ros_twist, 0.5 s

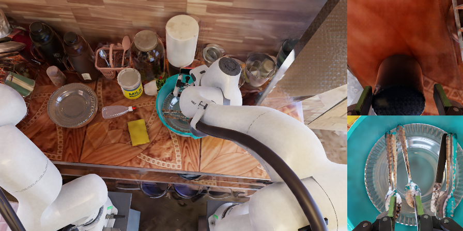R 420 -88 183, 4 24 -97, 99 -15 0, 29. L 265 748 51, 0 0 -100, 95 -30 0, 85. Camera -15 -36 1150, 37 2 -93, 8 -100 1

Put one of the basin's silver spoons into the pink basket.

right_twist: {linear: {x: 0.000, y: 0.000, z: 0.000}, angular: {x: 0.00, y: 0.00, z: 0.00}}
right_gripper: {position: 0.030}
left_twist: {linear: {x: 0.005, y: -0.006, z: 0.118}, angular: {x: 0.00, y: 0.00, z: 0.00}}
left_gripper: {position: 0.085}
